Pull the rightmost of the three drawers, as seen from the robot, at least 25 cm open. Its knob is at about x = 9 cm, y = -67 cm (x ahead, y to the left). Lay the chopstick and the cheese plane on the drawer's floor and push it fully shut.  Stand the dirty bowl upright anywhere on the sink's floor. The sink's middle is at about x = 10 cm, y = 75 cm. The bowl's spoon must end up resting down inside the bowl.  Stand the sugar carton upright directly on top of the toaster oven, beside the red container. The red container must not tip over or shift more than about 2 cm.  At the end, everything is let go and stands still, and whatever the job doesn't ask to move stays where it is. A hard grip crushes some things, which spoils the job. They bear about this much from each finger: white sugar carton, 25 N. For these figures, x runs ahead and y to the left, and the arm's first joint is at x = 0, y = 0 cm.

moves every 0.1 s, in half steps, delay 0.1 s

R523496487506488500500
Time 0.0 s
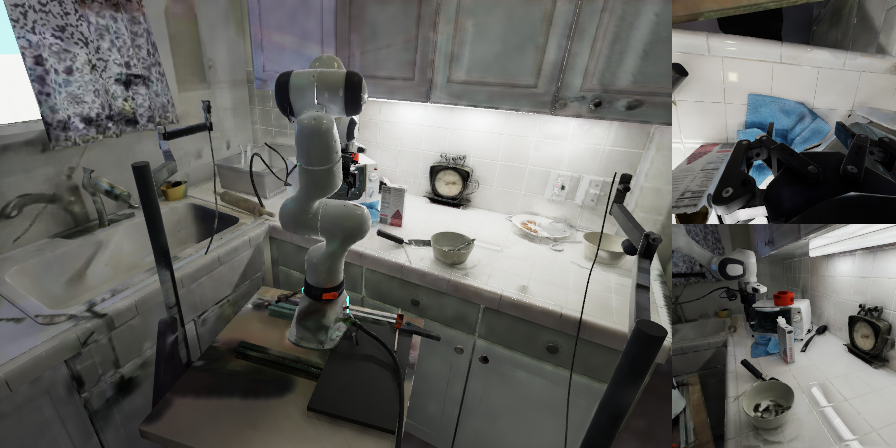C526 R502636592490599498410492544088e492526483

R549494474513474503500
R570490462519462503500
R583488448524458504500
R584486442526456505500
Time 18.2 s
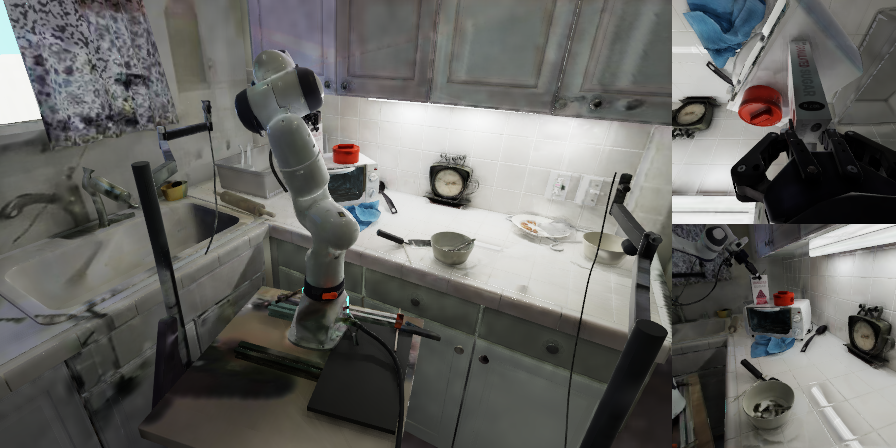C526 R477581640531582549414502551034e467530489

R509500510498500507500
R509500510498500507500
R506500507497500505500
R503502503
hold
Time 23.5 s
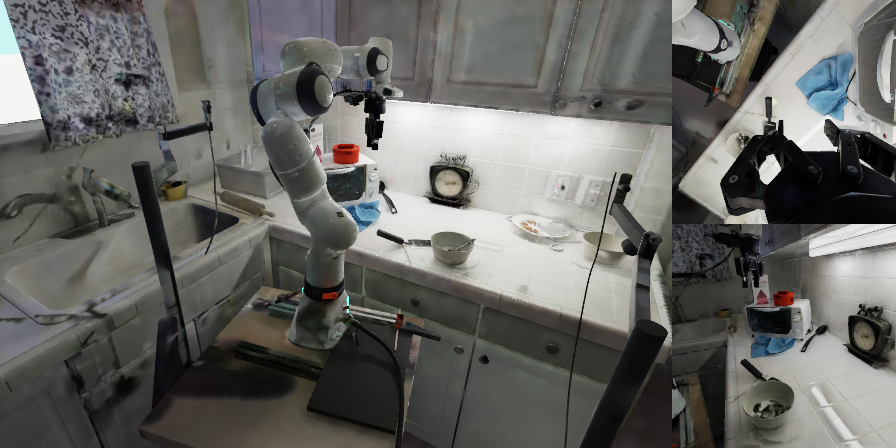C526 R534587575494599487484512598063e474528485

R543558438488526518500
R543558438490524517500
R545560438490524517500
R546558440490524517500
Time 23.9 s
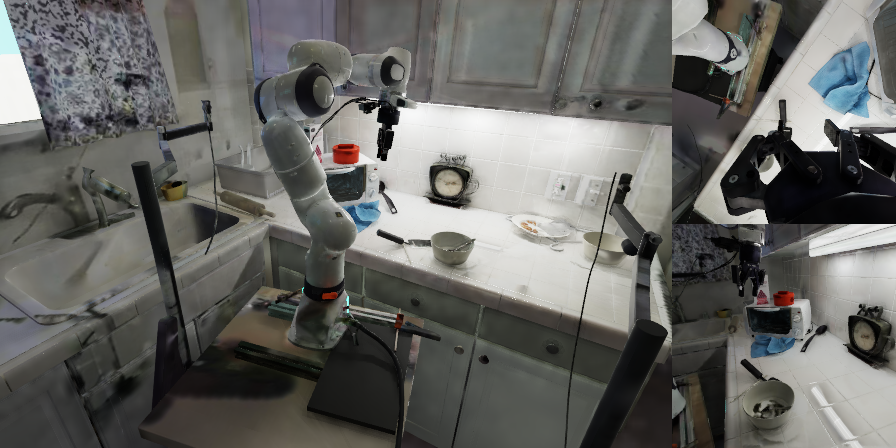C526 R543594563484597484496516599063e476527485

R546558440491522519500
R548560439491522519500
R548560439492520517500
R549560437492520517500
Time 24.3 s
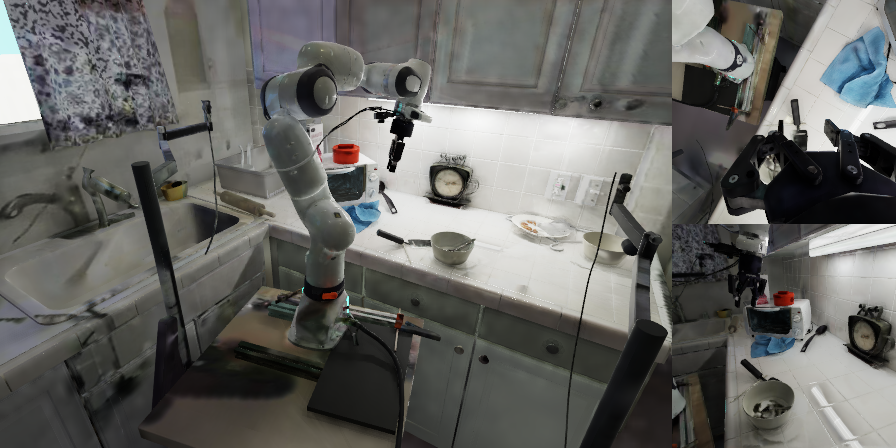C526 R549600554475595483505519598063e479527485

R550560434494520516500
R551560436494518514500
R553560436495518514500
R555562435495518512500
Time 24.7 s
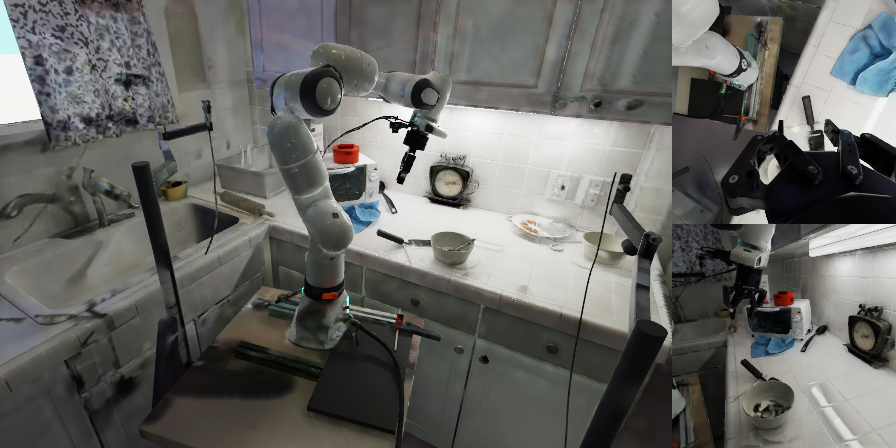C526 R555607544465593485514521597063e483526486

R559564434494516510500
R561566434496516509500
R560566432498516509500
R558566432500518508500
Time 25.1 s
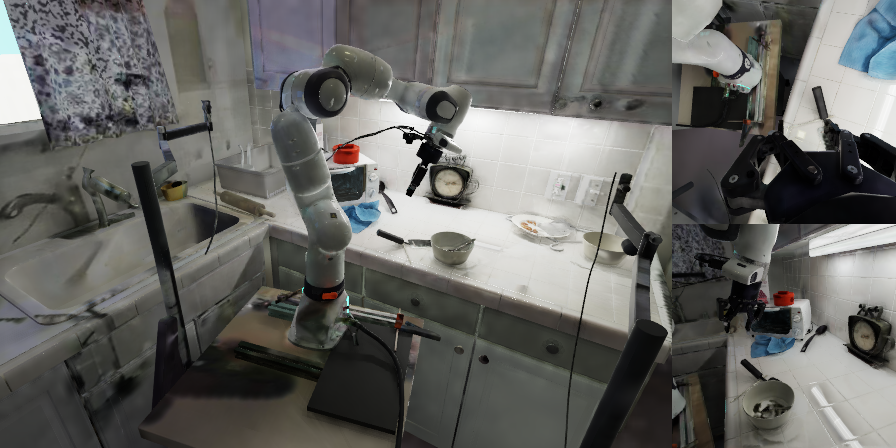C526 R562614534459590489522522595063e488526486

R558566430502518508500
R558566430504518507500
R556564431504518507500
R556566431507518504500
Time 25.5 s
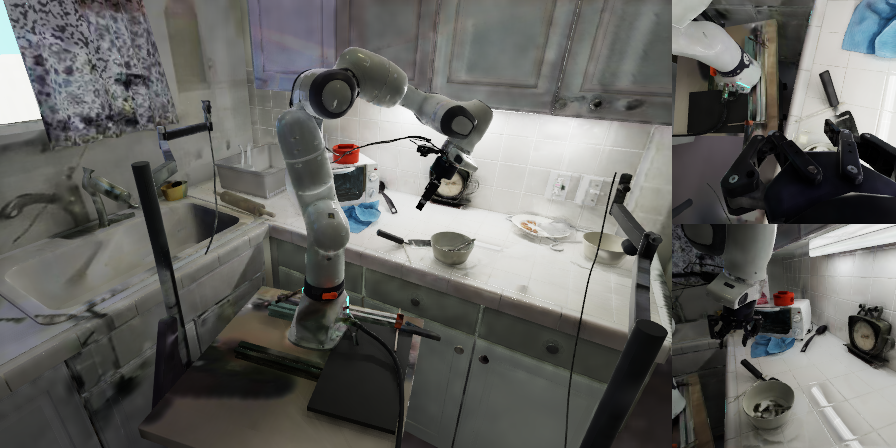C526 R570622521454589498533519593063e494526486

R554566433509518504500
R552566434511518503500
R551566436513520503500
R551566438517522502500
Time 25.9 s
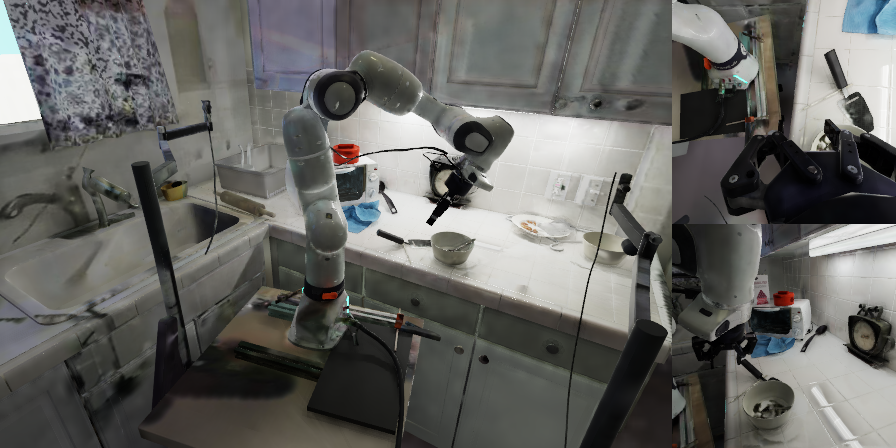C526 R577629510453588509541513590063e499526484

R549566439519522501500
R549566439523524500500
R549566437526524497500
R548566441526524497500
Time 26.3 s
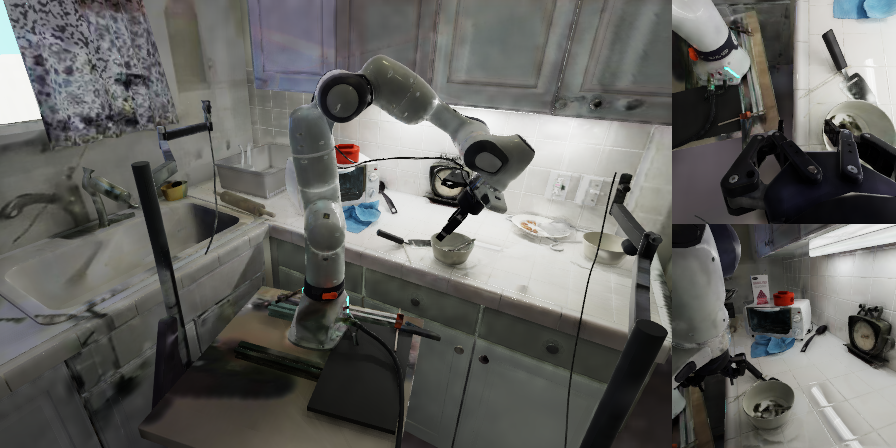C526 R582635501455586523551503586063e504526482

R549566439528524494500
R549568439529526492500
R544562448525522493500
R543564447526524491500
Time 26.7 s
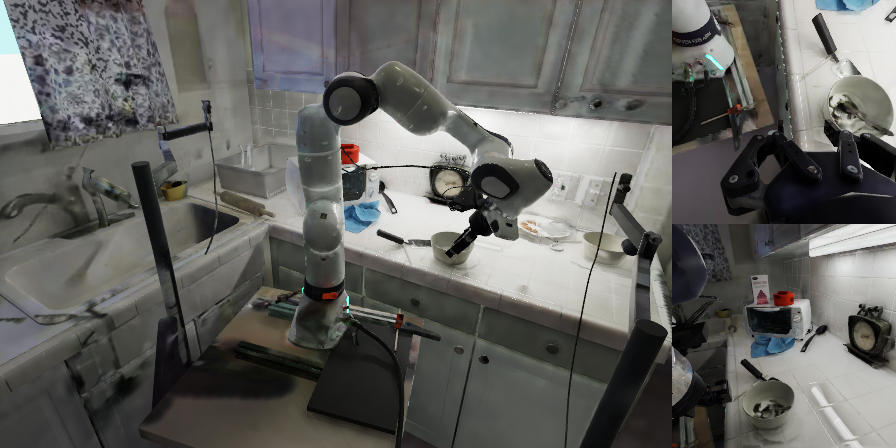C526 R589641491463583542561488578063e510528479

R547566446528526488500
R540556458522522490500
R541562451523524487500
R544564448525526487500
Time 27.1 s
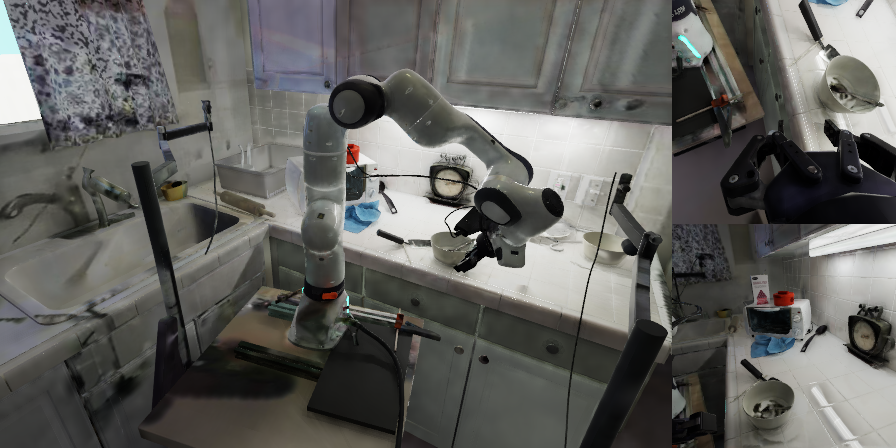C526 R594646483475578557569472567063e516529476

R536556463518520491500
R538562456522522488500
R545566454522526483500
R556572447526532480500
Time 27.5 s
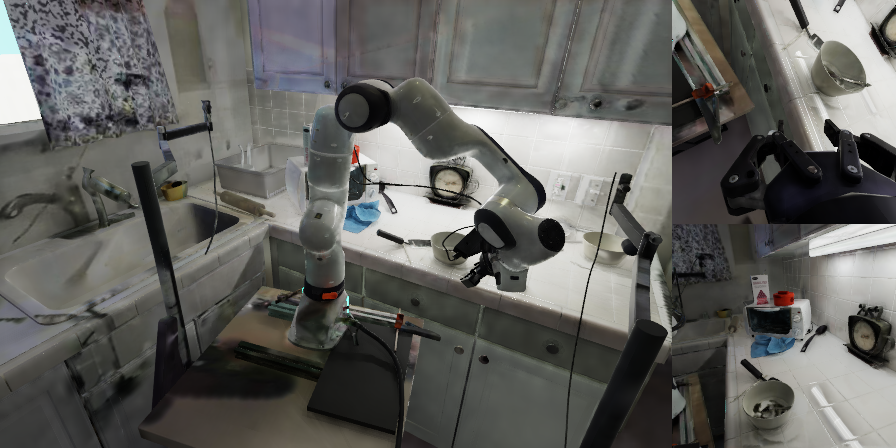C526 R600652476493570571573455551063e522532472

R558580438527534478500
R562586437525536477500
R564590439523538477500
R568592444521538478500
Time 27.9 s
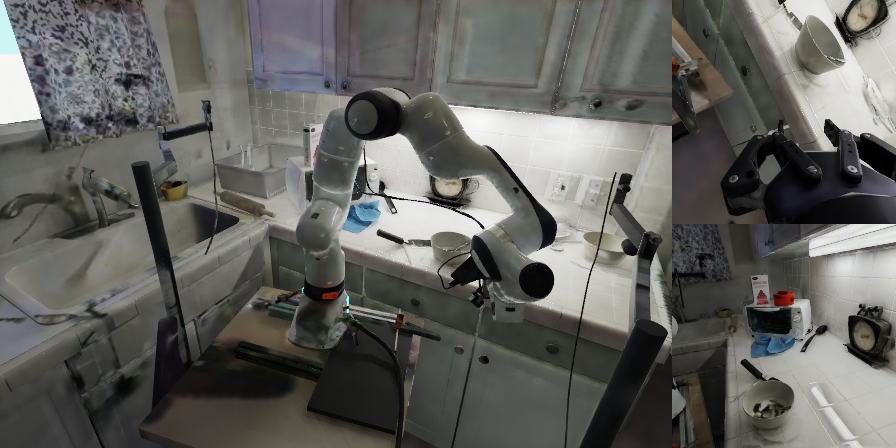C526 R609660467518558580573438529063e530537466

R569594450517538479500
R551578465511528487500
R552578469509528487500
R557580472508530485500
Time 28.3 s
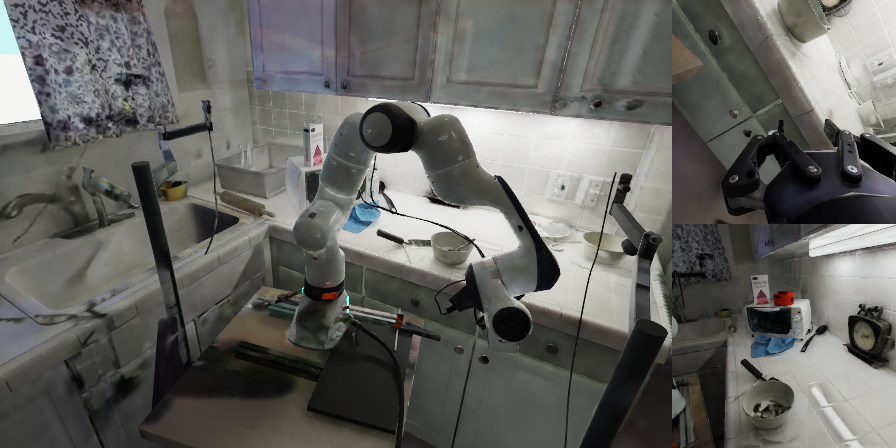C526 R616667461536550579569429513063e537542462

R548568478508526490500
R550580478508528490500
R556586476507532488500
R549578482506526490500
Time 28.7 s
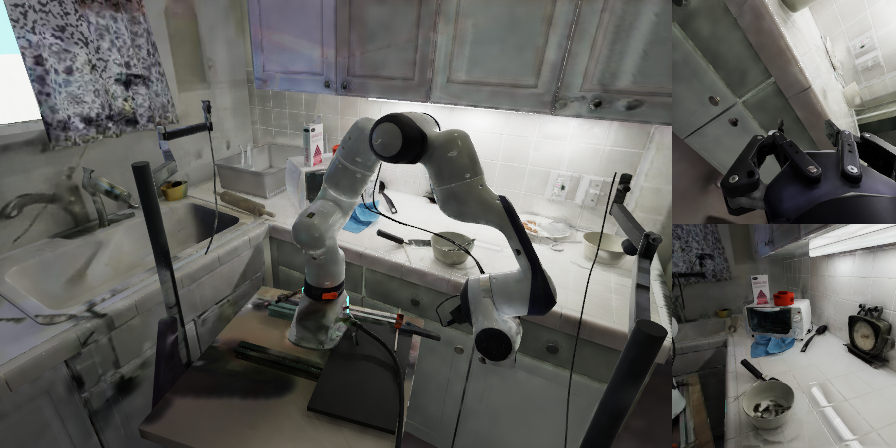C526 R625673455556541572561421498063e543548458

R552586484506528490500
R558590484505532488500
R553582488504528491500
R556588493504530491500
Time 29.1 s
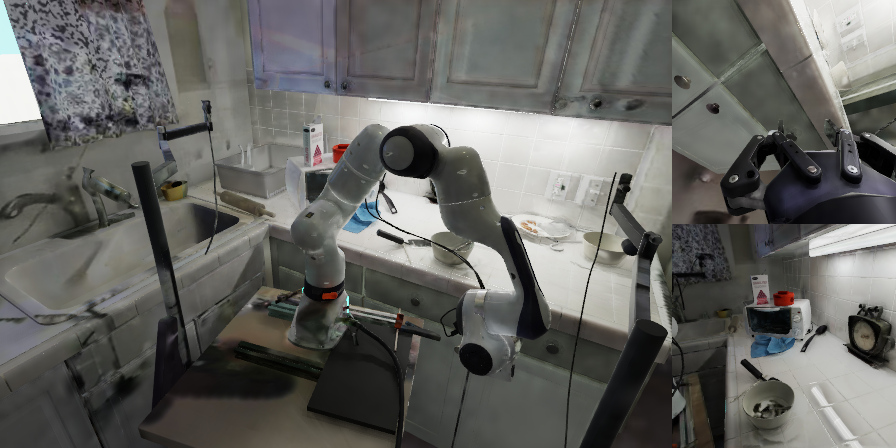C526 R633680451570534563552416488063e548554455

R559590494502530493500
R559588496502530493500
R553584504503524497500
R546578510504518499500
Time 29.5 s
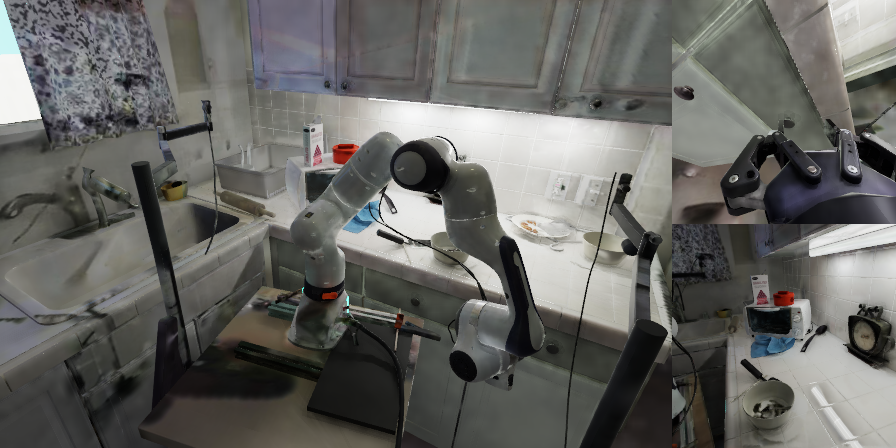C526 R642687449581529551543412481063e553560453

R539568512502512501500
R531562514503510503500
R525556516503508503500
R519554517504506505500
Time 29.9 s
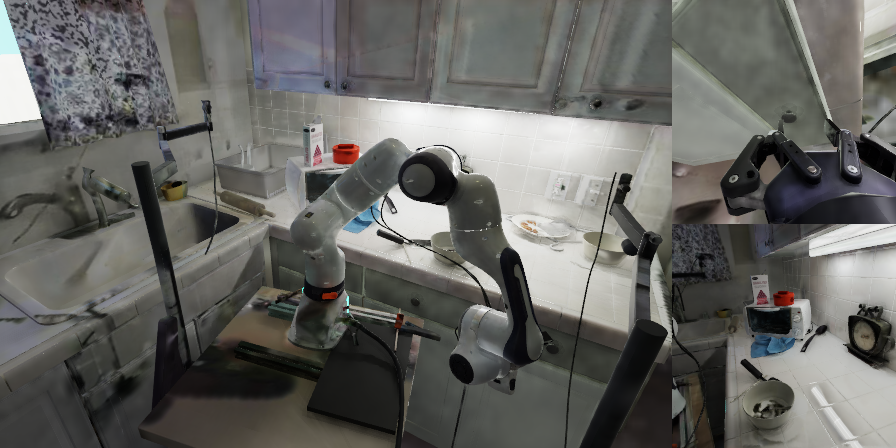C526 R647690449584526547540411479063e555564452

R515552519504506505500
R514552519504506505500
R512552520504504505500
R510552522504504505500
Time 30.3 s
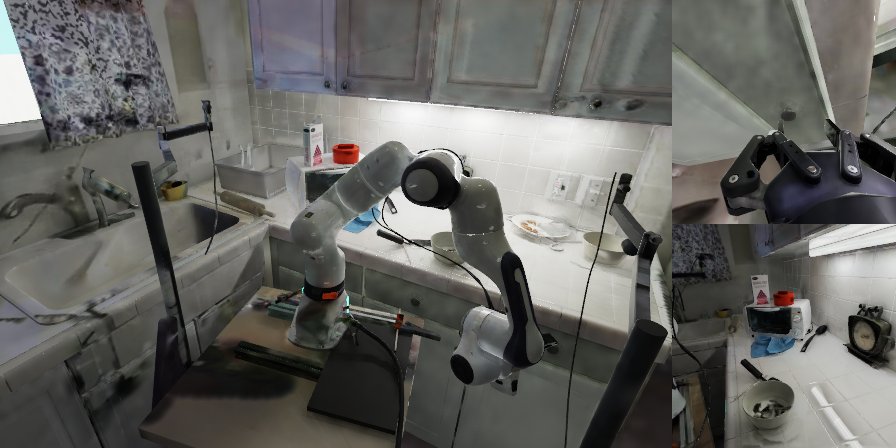C526 R651692448586525544537410477063e557567452

R506550521504502507500
R500548523504502507500
R498544521503500510500
R496542522503500510500
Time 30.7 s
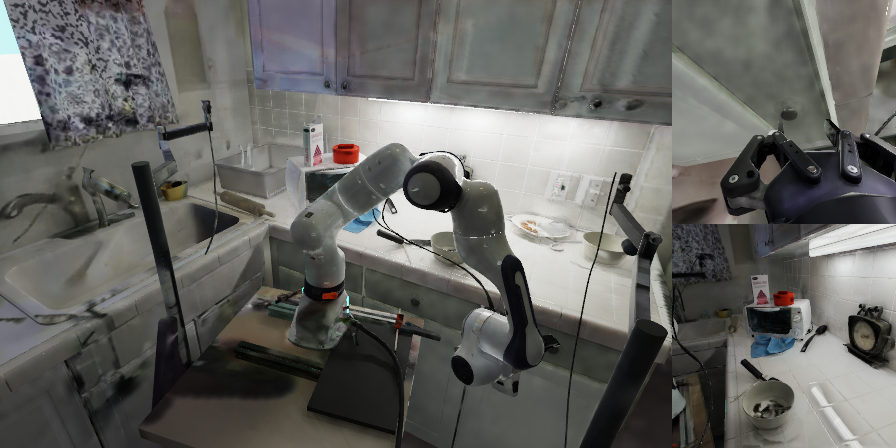C526 R652693448587524543537410477062e558568452

R494542522503500510500
R494540522505500509500
R495536520504500507500
R497526513
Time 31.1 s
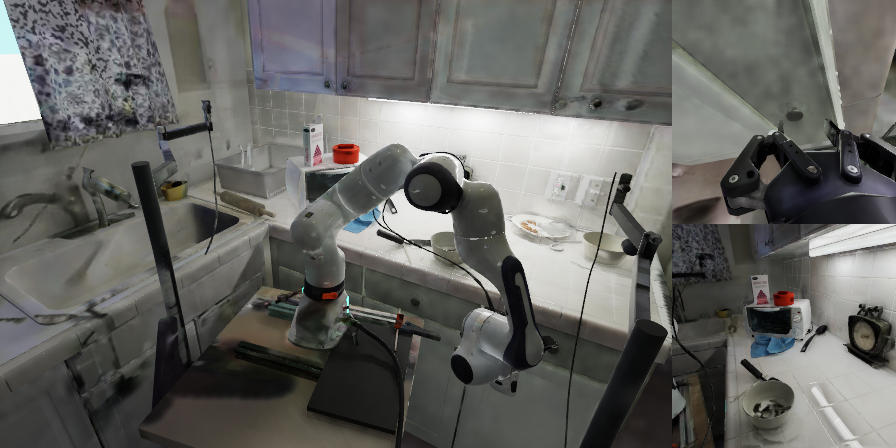C526 R651696451586527544539411477062e558569452

R499514502
R501502498
R501496496
R501494496
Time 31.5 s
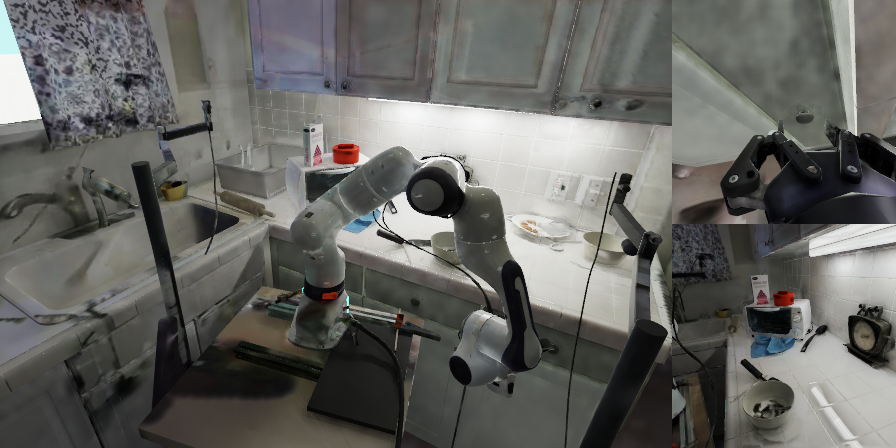C526 R651699452586527544540412476062e559571452

R499494496
R498494499
R498496499
R498496501
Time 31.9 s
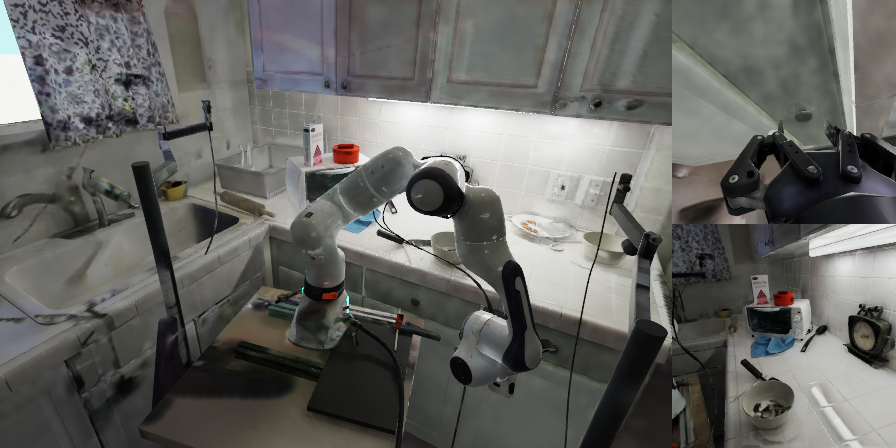C526 R651698451586527543540411476062e559571452

R499496502
R499496502
R499496502
R499496502
R499496502
R499496502
R497496503
R497498503
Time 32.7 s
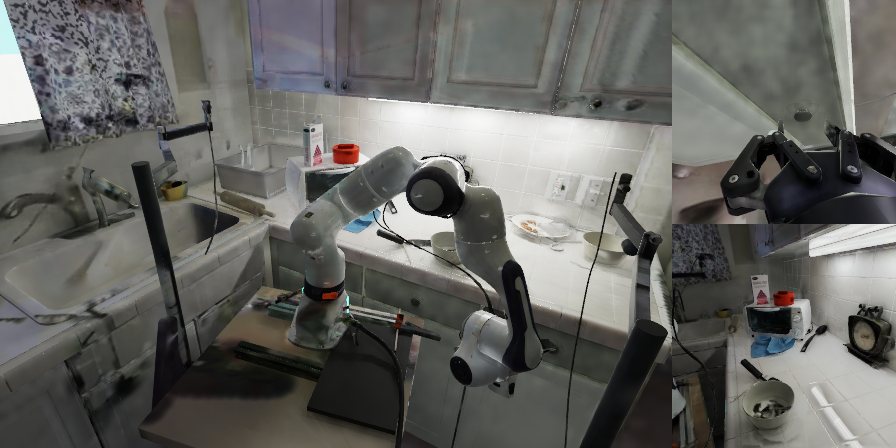C526 R651698451586527543540412476062e559570452

R497498503
R497500503
R497500503
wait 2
R515502508
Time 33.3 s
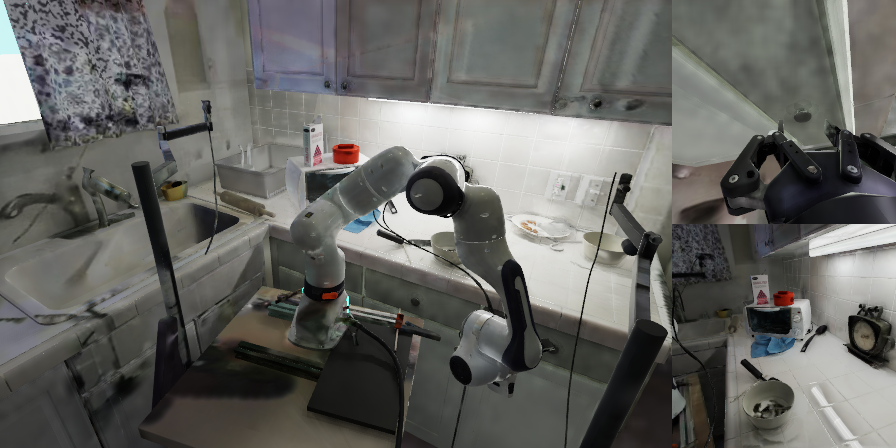C526 R651698452586527544540412475062e559570452

R529506515
R543510519
R555516520
R554520516
R551526513
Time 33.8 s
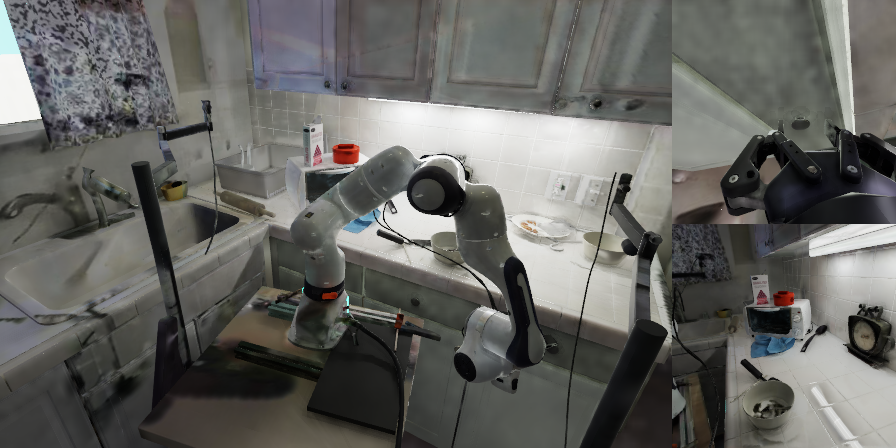C526 R656697455586527545540412476062e560571453

R539530506
R531530500
R522528496
R519526493
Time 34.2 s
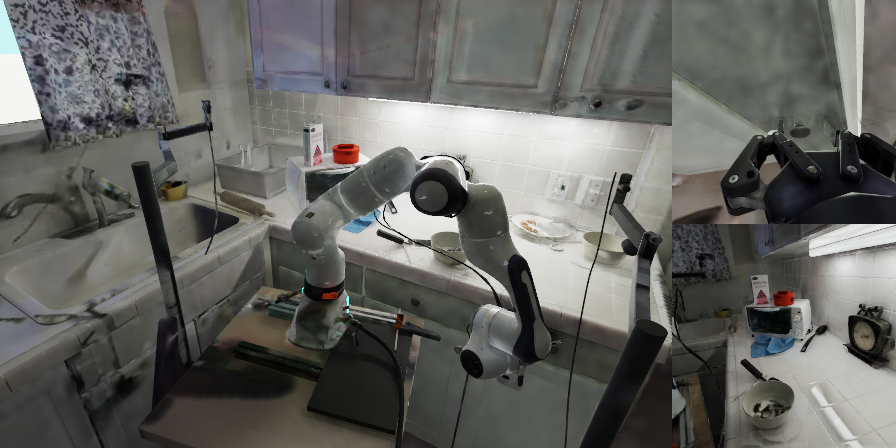C526 R659697457585527545540412476062e561572455

R517524493500502500460
R517522493500502500460
R515522494500502500460
R515522494500502500460
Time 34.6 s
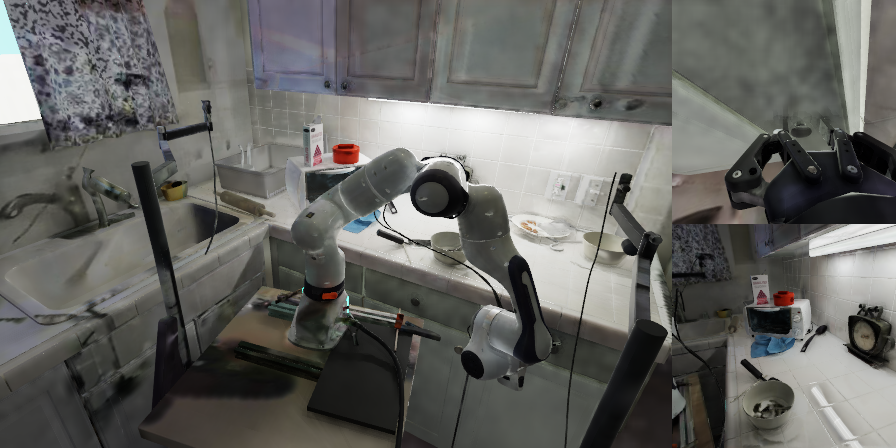C526 R659698456585527544540412476037e561573454

R512520497500502500460
R513512496500502500468
R513512496500502500468
R513512496500502500468
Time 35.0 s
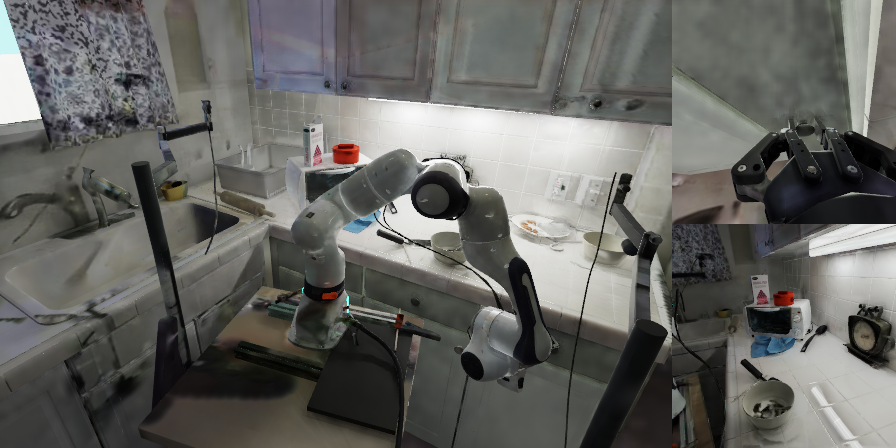C526 R659699456585527545540412476033e561573454

R513512496
R513512496
R513512496
R513512496
R506512484
R499512473
R484512448
R471512425
R456512402
R445512382
R438512374
R437512370
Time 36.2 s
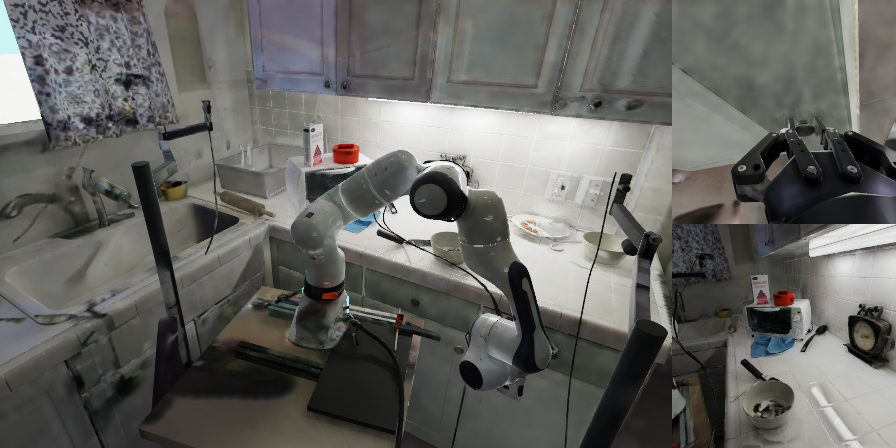C526 R653699446585526546540412476033e560574450

R438512372
R441512375
R444512379
R445512382
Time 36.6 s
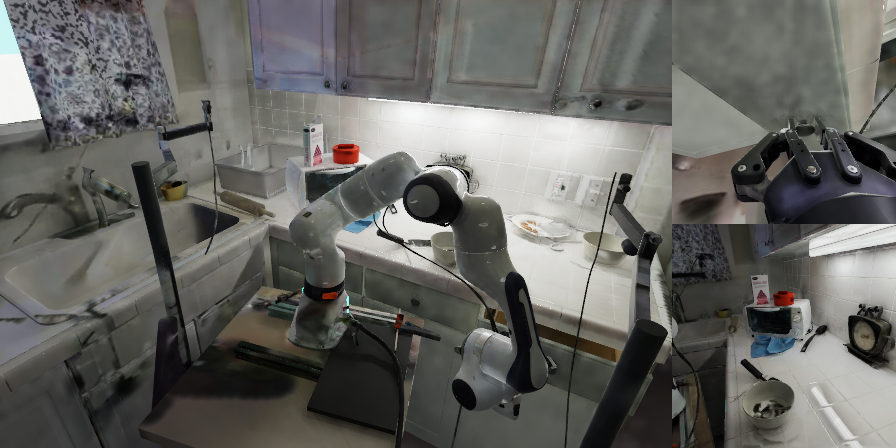C526 R645699433585526545540412475033e557574445

R445512384
R447512384
R447512384
R447512384
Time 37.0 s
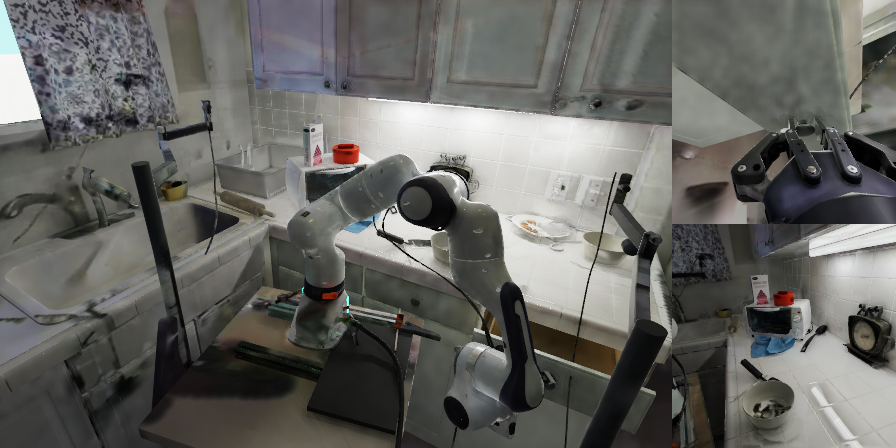C526 R637699421585526545540412475033e555576440

R447512384
R447512384
R447512384
R448512386
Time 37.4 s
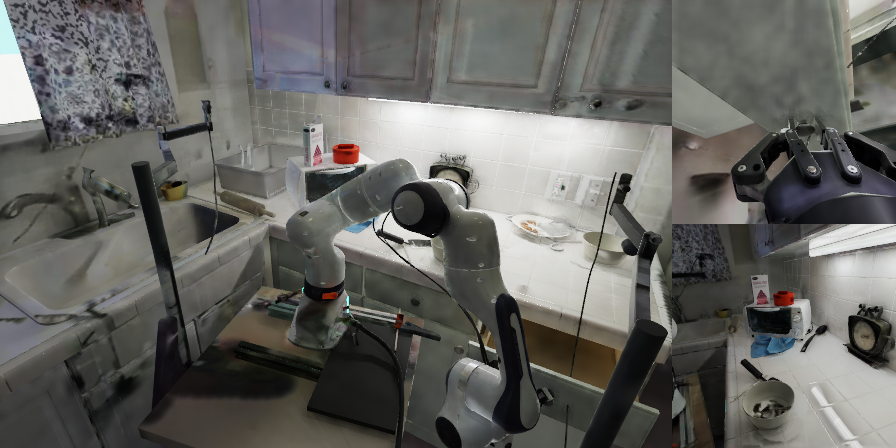C526 R631699410585526545540412475033e552577435

R462512409
R466514414
R471514423
R473514426
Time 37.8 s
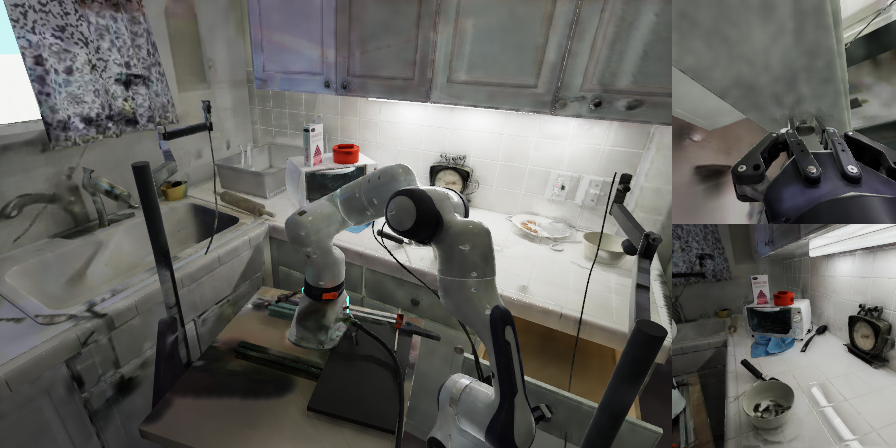C526 R624699399585526545540412475033e550580431

R481514439
R482514443
R485514446
R486514448
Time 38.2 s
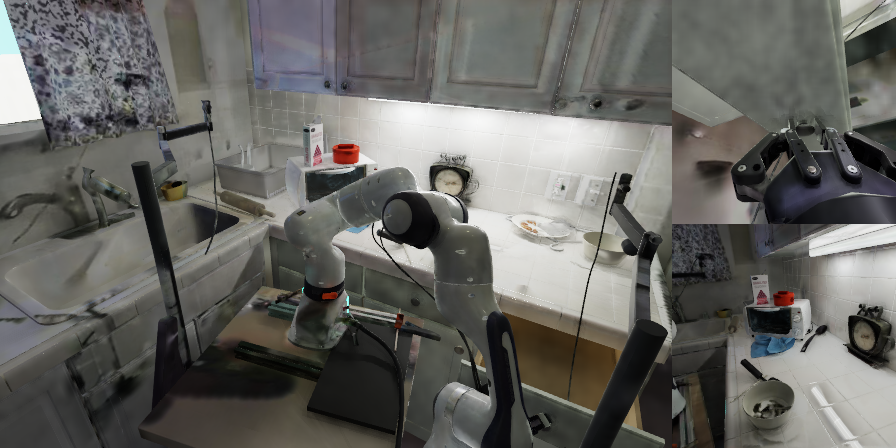C526 R622699395585526545540412475033e548581429

R486514450
R488514449
R489514451
R489514451
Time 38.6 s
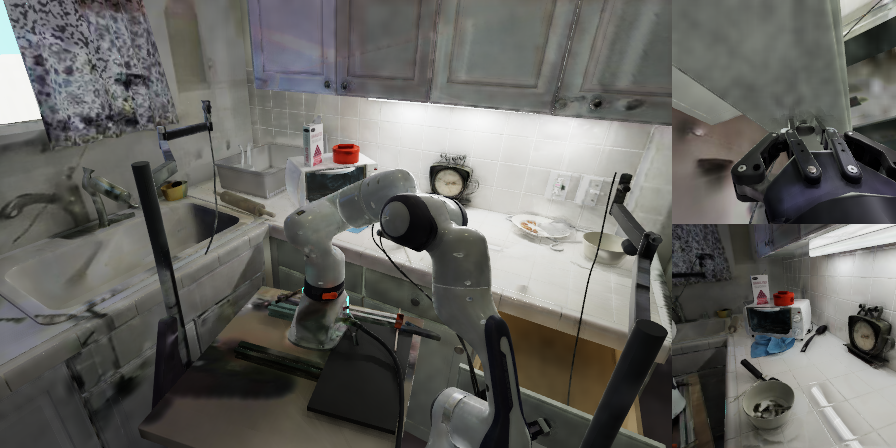C526 R620699392585526545540412475033e548582427

R489514453
R493514458
R496514464
R500514469
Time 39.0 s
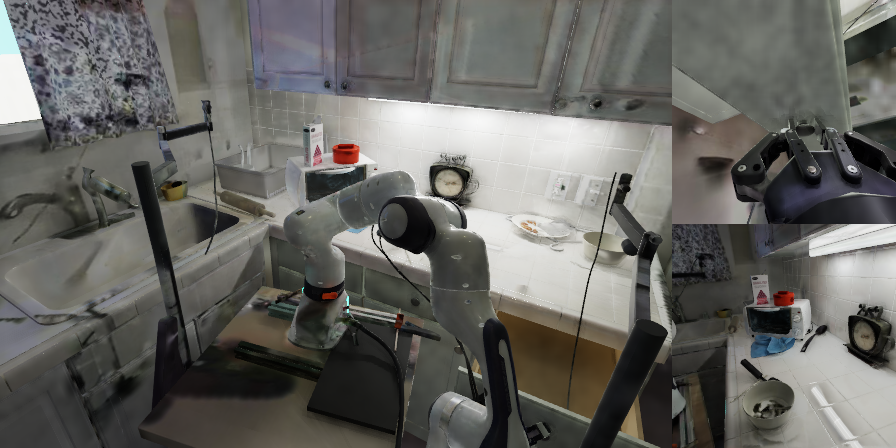C526 R619699390585526545540412475033e547583426

R500514471
R501514473
R501514473
R501514473
R501514473
R500506485500502500530
R500500500500500500530
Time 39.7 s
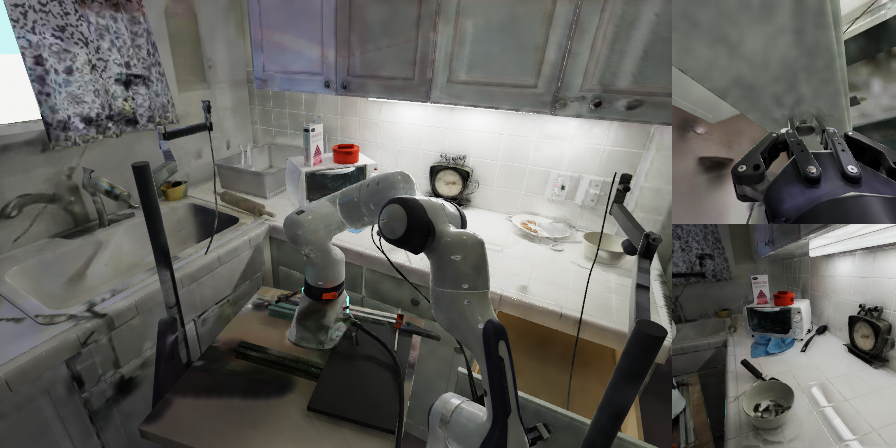C526 R619699390585526545540412475036e547583426

R498500499500500500530
R496498501500500500522
R466478497499496502514
R440458492495492504505
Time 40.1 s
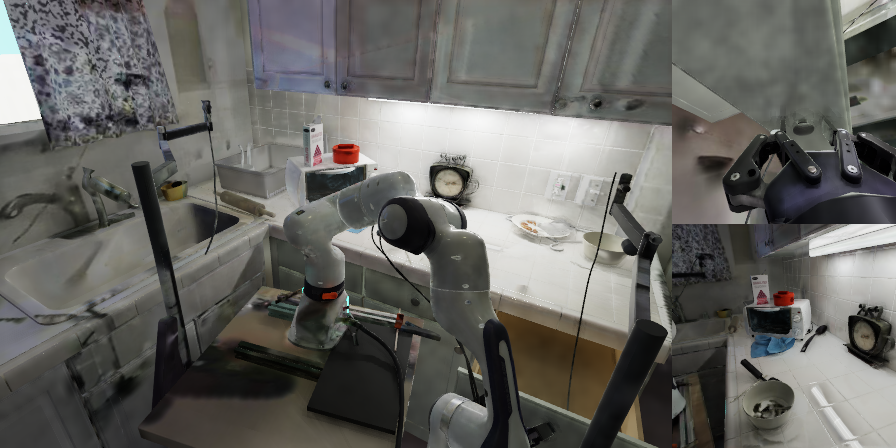C526 R619699389585526545540412476062e546582426

R414420505488482510500
R399384526483472513500
R401356554480464516500
R429380559484472511500
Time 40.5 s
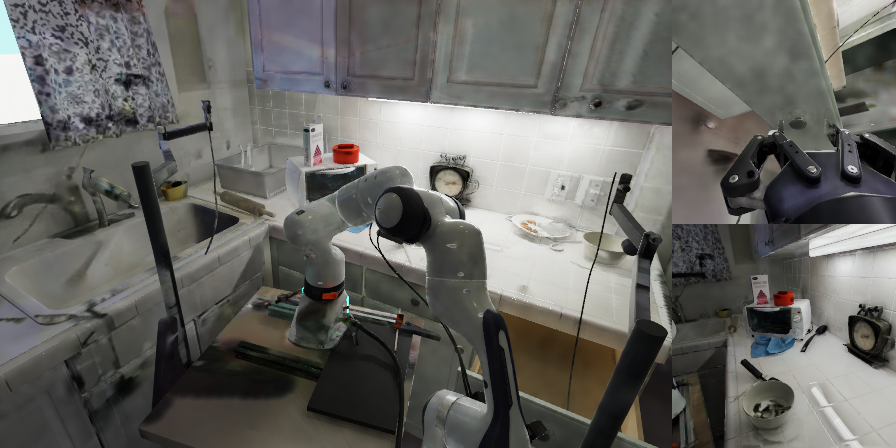C526 R607687388577537552549414489062e544573430

R437378580483470513500
R437388596481468515500
R430388606476462519500
R431384610474462520500
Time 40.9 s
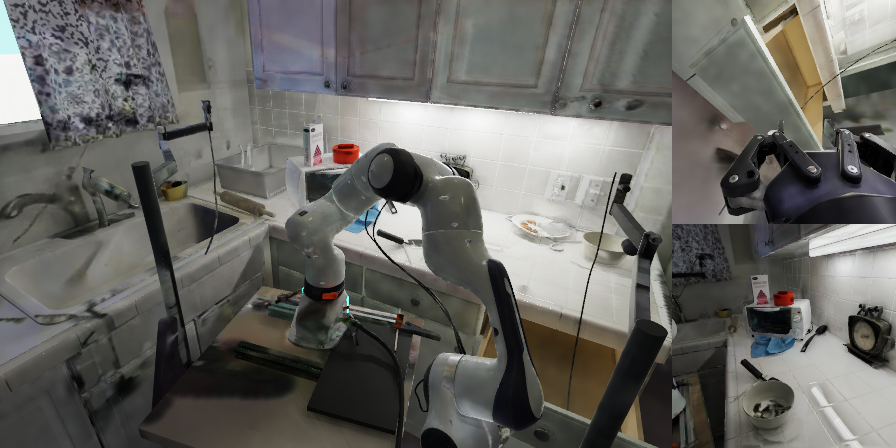C526 R601675395566546559556417504062e541559439

R434382614472462520500
R437390617474464520500
R439398618476466519500
R442408620480468518500
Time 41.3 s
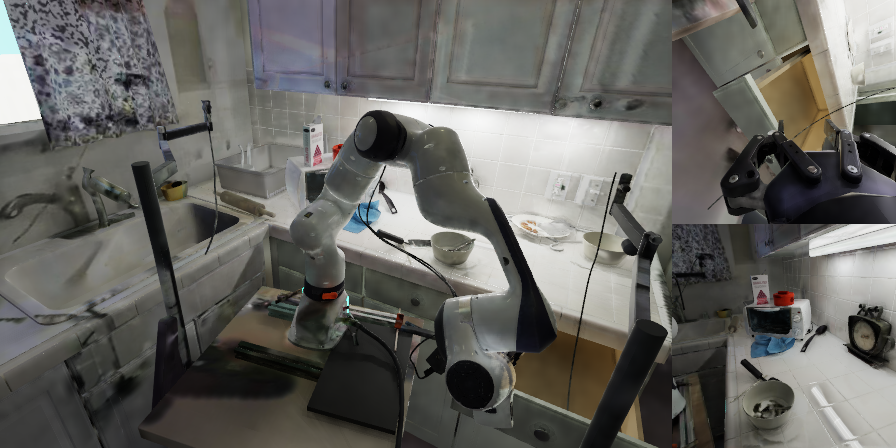C526 R595660408547562563561426527062e533543452

R444418619480468516500
R445428617481470515500
R446436614483472513500
R454454589488480510500
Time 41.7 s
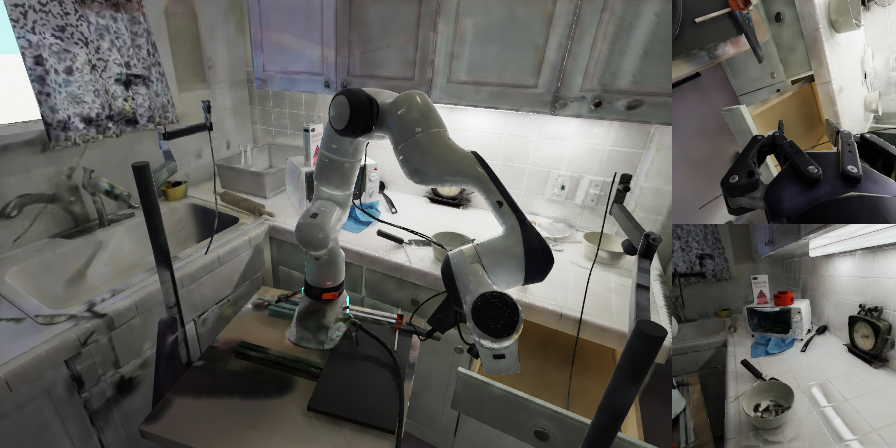C526 R590649424529573562562436545062e518532463

R455460587488482510500
R454464589486480510500
R460474573490484509500
R465472582488482510500
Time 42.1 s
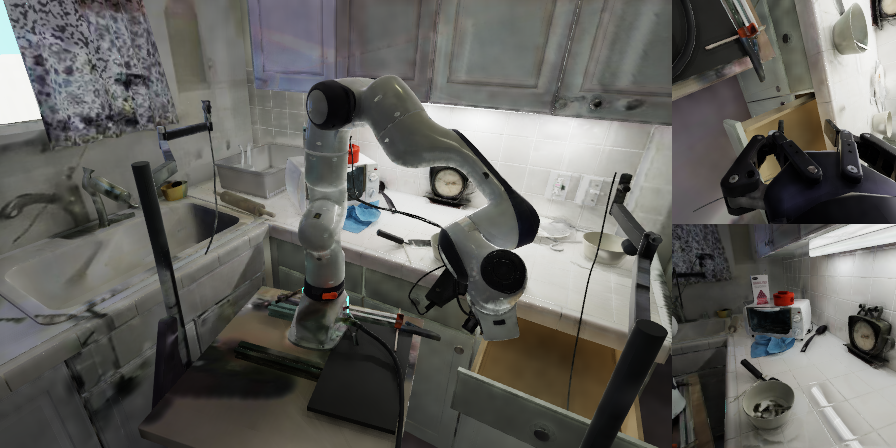C526 R587645434520577560561442554062e506528468

R462472587488480510500
R458474597484478511500
R458472605484476511500
R459474607484476511500
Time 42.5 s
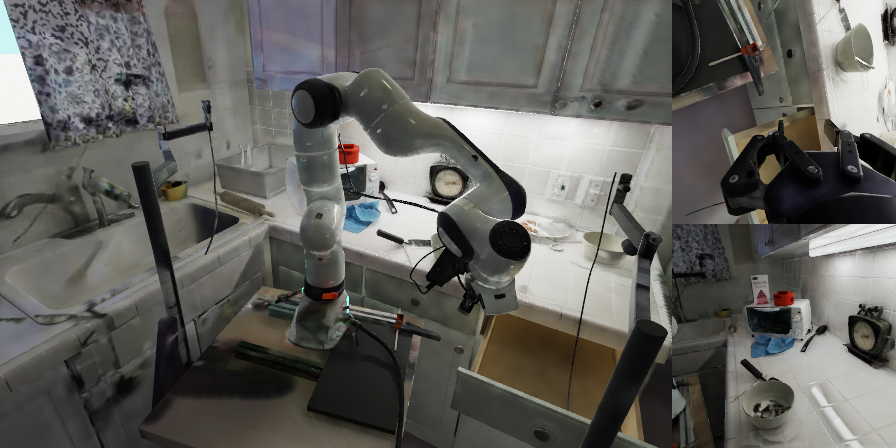C526 R585642446509582557558449564062e497527471

R457478607484476511500
R458484603482478511494
R457488601482478509494
R457492599482478509495
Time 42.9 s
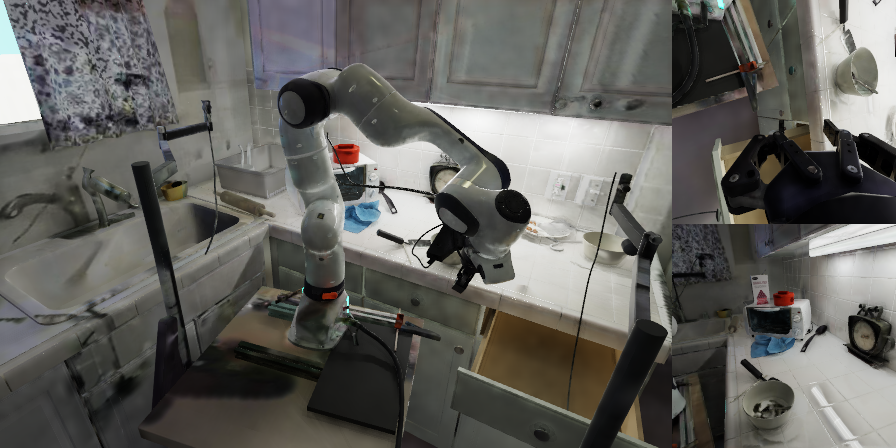C526 R583639462498586551553457573056e489526474

R456494597484478509500
R455496593484480509500
R457498591483480507500
R458502588483480507500
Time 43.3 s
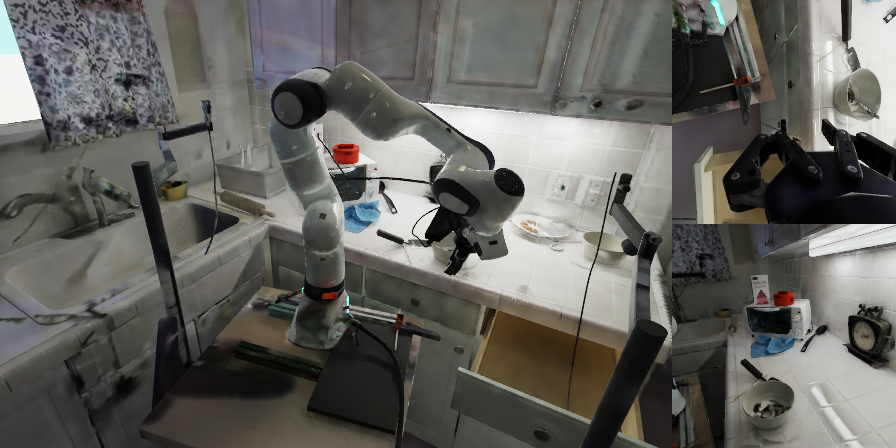C526 R580638475490588546548464580056e484526475

R458502588481480507500
R457504586481480505500
R457506586483480505500
R459508584482480503500
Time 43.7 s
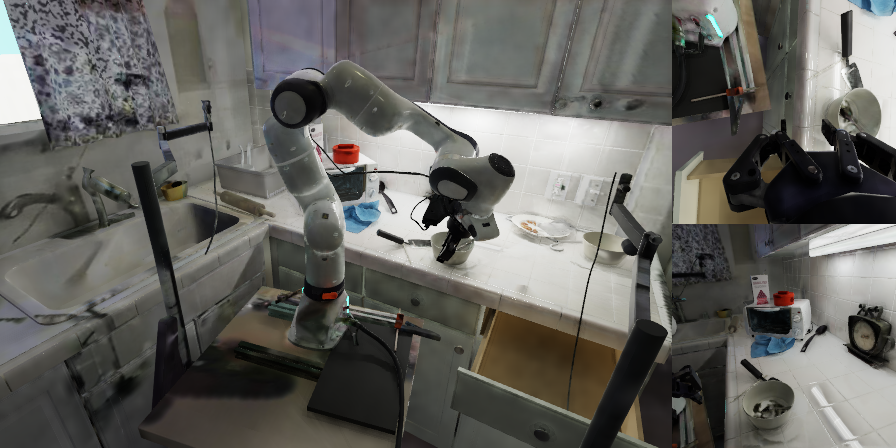C526 R577638491483591538541472587056e481526477

R458508580482480503500
R457510578482480501500
R457510578482480501500
R457510576481480499500
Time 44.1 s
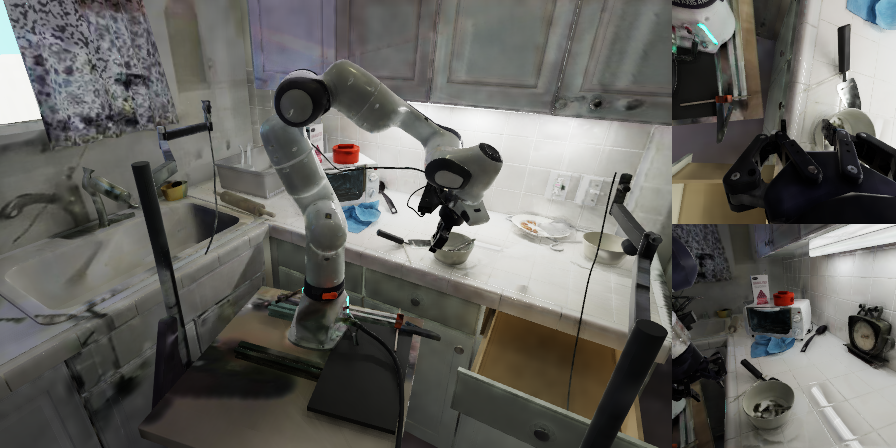C526 R574639506478593530533478592056e480527478

R459510576482480497500
R458510574482478495500
R456510574483478492500
R456510572483478490500
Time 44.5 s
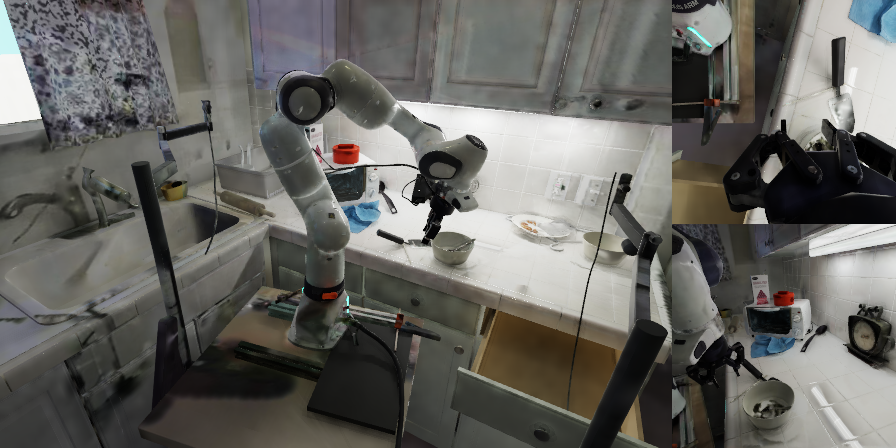C526 R571640518477595522524483596056e480527479

R455512570482478488500
R453512569482478486500
R452512567483478484500
R453514563483478482500
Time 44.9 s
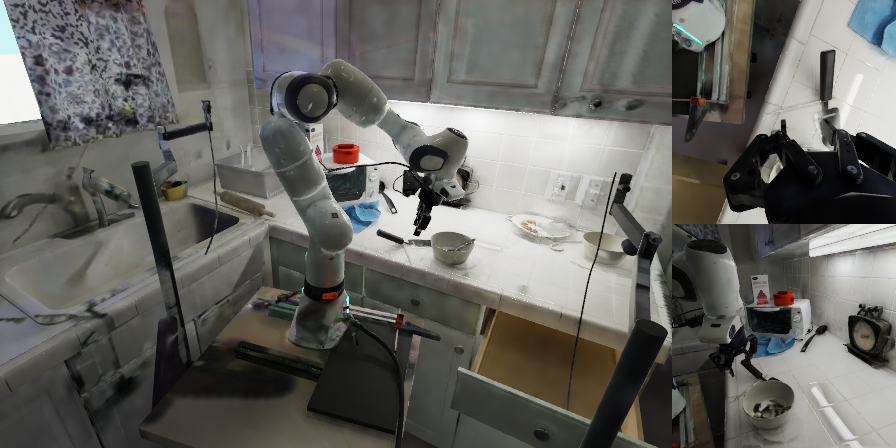C526 R565642534481597513512489599056e479527480

R452514561482478480500
R463512533485484483500
R466514526487484483500
R470514519489486482500
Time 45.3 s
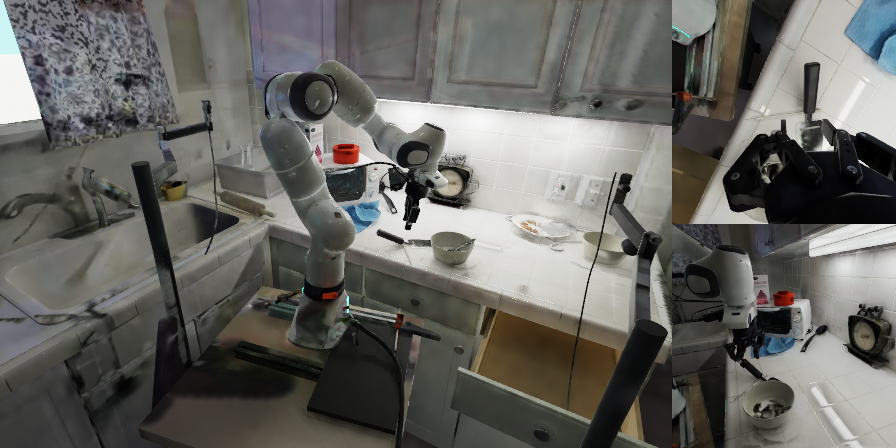C526 R561643544488599507503493600056e477527481

R471514516489486482500
R475512507490488486500
R477516500490490488500
R482518495491492490500
